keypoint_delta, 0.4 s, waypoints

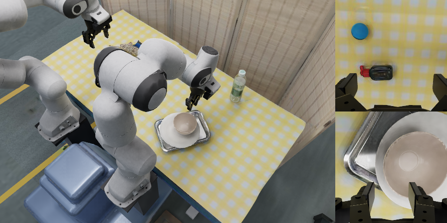R 121 1061 695, -14 98 -14, -63 -20 -75, 40. L -331 895 956, 1 100 -1, -62 0 -78, 85. Camera 1207, 0 85 53, 100 0 0

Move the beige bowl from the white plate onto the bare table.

R508577497491499489499496495
